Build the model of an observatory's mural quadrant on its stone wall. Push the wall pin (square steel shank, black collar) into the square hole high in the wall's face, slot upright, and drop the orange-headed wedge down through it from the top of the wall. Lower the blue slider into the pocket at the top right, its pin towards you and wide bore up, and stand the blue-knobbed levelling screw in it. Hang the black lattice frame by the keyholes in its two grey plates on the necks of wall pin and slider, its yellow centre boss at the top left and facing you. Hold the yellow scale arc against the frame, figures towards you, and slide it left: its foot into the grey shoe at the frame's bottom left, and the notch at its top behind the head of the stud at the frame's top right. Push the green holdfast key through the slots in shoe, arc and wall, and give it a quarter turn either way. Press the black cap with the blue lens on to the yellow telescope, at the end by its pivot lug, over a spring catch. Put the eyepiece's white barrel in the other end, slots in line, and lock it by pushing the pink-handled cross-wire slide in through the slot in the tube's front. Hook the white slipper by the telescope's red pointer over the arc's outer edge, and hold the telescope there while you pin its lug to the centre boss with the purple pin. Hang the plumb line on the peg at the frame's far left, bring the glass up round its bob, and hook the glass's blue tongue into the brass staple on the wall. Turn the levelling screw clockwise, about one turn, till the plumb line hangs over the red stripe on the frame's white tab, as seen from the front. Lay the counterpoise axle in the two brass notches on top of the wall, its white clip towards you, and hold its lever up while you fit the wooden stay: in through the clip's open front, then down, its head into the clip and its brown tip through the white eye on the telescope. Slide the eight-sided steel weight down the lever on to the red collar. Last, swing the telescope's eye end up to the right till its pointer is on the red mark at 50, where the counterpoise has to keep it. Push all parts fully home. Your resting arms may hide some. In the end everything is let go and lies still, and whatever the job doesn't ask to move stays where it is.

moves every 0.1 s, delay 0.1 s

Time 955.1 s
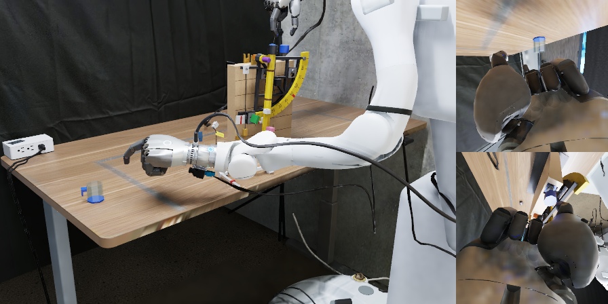C519 R547533644501600501596499529042e645493653 L440608531440573532424460448050e575571479

L478496485512487492500
L479496486512487491500
L479495486512486492500
L479495487512486492500
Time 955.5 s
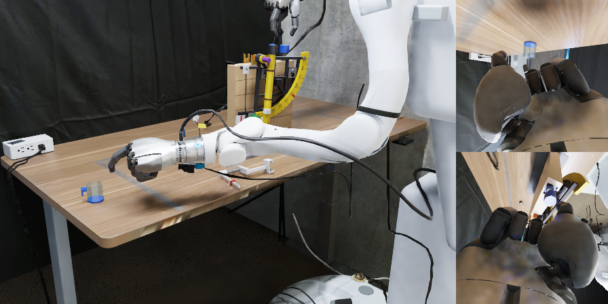C519 R547533644501600501596499529043e645493653 L432609525444576533432480430050e571573487

L486496493507492495500
L488495494506493496506
L488499491507492495506
L487497491507492495500
